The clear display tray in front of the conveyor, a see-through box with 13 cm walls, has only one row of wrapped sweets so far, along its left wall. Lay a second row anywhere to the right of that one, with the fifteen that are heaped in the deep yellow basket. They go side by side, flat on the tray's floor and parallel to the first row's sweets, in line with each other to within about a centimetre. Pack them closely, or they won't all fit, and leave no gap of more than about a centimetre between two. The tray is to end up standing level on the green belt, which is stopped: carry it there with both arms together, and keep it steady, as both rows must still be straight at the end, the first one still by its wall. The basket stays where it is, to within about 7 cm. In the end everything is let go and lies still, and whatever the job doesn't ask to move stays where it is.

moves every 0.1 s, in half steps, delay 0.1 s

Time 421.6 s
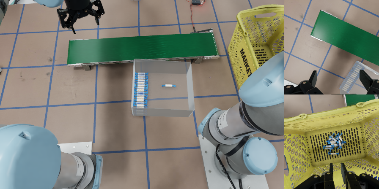C567 R654649373500600500510500599021 L451642379496600498588505548089

R569690526
R573728522
R570754510
R550702503
R539704490500502500500
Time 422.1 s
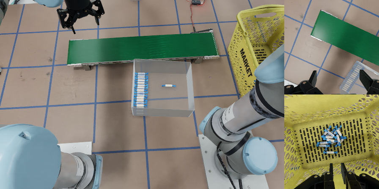C567 R664676376500600500510500599021 L451642379496600498588505548089

R527696479
R518694471
R510674468
R503636472
R499590478
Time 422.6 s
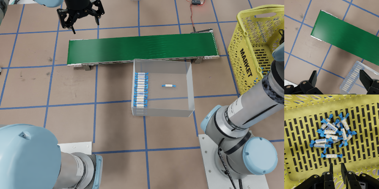C567 R668705374500600500511500599021 L451642379496600498588505548089

R499554486
R498528492
R498514496
R498508498
R498504498
